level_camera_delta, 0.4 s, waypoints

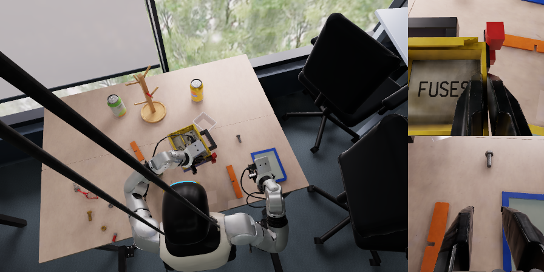R 177 942 352, -27 54 80, 95 1 31, 27. L -24 929 379, 64 70 31, 45 -3 -89, 4. Camera 1041, -2 89 46, 100 2 0

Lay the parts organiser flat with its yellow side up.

R500500500500500500501 L489494482502557496496
